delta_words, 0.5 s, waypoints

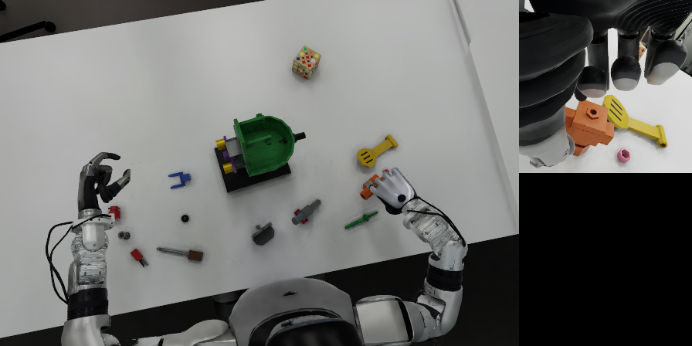R 291 784 144, 20 97 16, 63 0 -78, 41, tips -10 -73 134, -11 -127 134, 2 -77 89, 16 -82 84, 33 -86 75. L -279 659 178, 65 42 63, -63 -17 76, 27, tips -6 76 134, -7 116 132, 3 80 84, 18 83 80, 32 84 73. Camera 864, 0 97 24, 100 0 0

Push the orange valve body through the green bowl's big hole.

R right 2 down 14 away 35 tipaway 0 open 4i500500500r500500500 L open 4t500501500i500499500r500500500
